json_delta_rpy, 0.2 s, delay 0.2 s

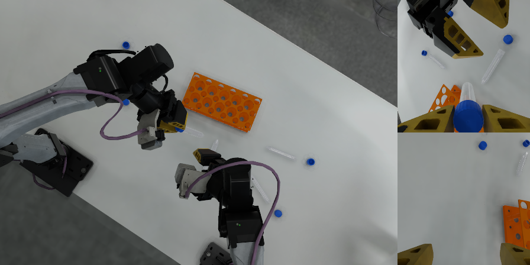R 198 -45 153, 8 75 -66, 90 23 37, 51. L 254 36 222, -9 -76 -65, -62 55 -56, 20. Camera 211 -50 971, 8 5 -100, 55 -84 0

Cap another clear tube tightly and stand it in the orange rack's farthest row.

{"right": {"position": {"x": -3.9, "y": -3.9, "z": -12.9}, "rotation": {"roll": -6.4, "pitch": -1.6, "yaw": 5.2}, "grip": 0.55}, "left": {"position": {"x": 17.6, "y": 2.1, "z": 1.1}, "rotation": {"roll": 2.9, "pitch": 3.7, "yaw": 6.9}, "grip": 0.09}}
